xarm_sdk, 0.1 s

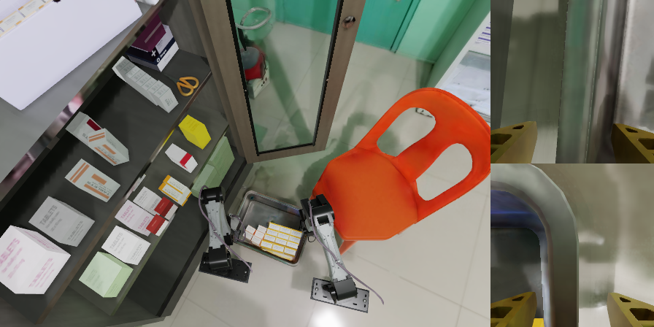R 296 -103 -322, 23 -4 -97, -16 -99 0, 48. L 198 305 -329, 34 10 -93, -11 -98 -15, 49. Camera -34 -8 1257, 36 19 -91, 22 -97 -11
right.set_servo_cartesian([295.7, -103.0, -321.9, 179.8, -13.3, -9.1])
right.set_gripper_position(438)
left.set_servo_cartesian([198.4, 304.7, -328.9, -171.1, -19.0, -9.5])
left.set_gripper_position(442)

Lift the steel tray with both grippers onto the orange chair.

right.set_servo_cartesian([298.2, -99.9, -327.0, 180.9, -13.6, -9.2])
right.set_gripper_position(436)
left.set_servo_cartesian([197.1, 301.5, -331.5, -172.3, -19.5, -9.8])
left.set_gripper_position(436)
